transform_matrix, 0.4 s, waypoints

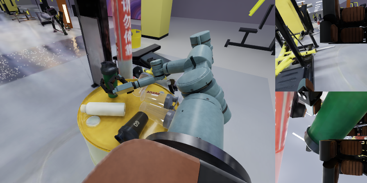R 475 -568 125, 72 -47 51, -49 -86 -11, 74, tips -68 -62 114, -95 -154 118, -68 -159 116, -14 -82 62, 5 -92 52. L 362 367 -179, 83 32 -46, 31 -95 -9, 147, tips -81 47 121, -118 210 87, -92 222 82, -12 82 61, 8 92 53. Base. Head -61 38. Camera 25 -52 532, 38 -70 -60, -88 -47 0
right matrix: -0.491 -0.494 0.718 0.475 0.175 -0.863 -0.475 -0.568 0.854 -0.107 0.510 0.125; gripper: 0.074; thumb: -0.068 -0.062 0.114; index: -0.095 -0.154 0.118; middle: -0.068 -0.159 0.116; ring: -0.014 -0.082 0.062; little: 0.005 -0.092 0.052
left matrix: 0.462 0.313 0.830 0.362 0.071 -0.946 0.317 0.367 0.884 -0.088 -0.459 -0.179; gripper: 0.147; thumb: -0.081 0.047 0.121; index: -0.118 0.210 0.087; middle: -0.092 0.222 0.082; ring: -0.012 0.082 0.061; little: 0.008 0.092 0.053
base: 0.000 0.000 0.000
head: -1.072 0.655

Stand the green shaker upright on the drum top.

right matrix: -0.491 -0.495 0.717 0.475 0.174 -0.862 -0.475 -0.568 0.853 -0.109 0.510 0.125; gripper: 0.107; thumb: -0.075 -0.056 0.119; index: -0.105 -0.172 0.114; middle: -0.081 -0.185 0.110; ring: -0.014 -0.081 0.062; little: 0.005 -0.092 0.053
left ring: -0.012 0.083 0.061
head: -1.069 0.655
